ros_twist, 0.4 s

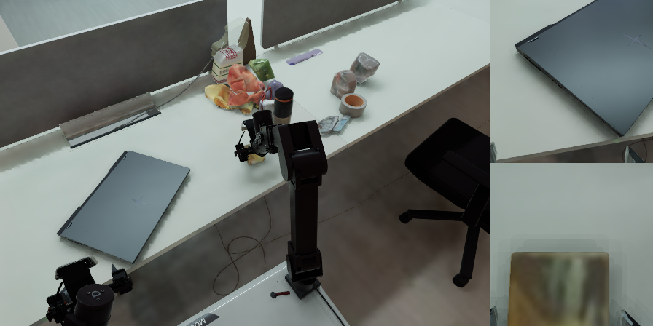R 450 -437 26, 54 -9 -84, -19 -98 -2, 78. L 236 147 124, 88 -10 -47, -12 -99 -1, 88. Camera -183 -14 852, 56 -34 -76, -52 -86 0

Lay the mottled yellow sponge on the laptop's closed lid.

right_twist: {linear: {x: -0.002, y: 0.000, z: -0.021}, angular: {x: 0.00, y: 0.00, z: 0.00}}
right_gripper: {position: 0.079}
left_twist: {linear: {x: 0.000, y: 0.000, z: 0.000}, angular: {x: 0.00, y: 0.00, z: 0.00}}
left_gripper: {position: 0.087}
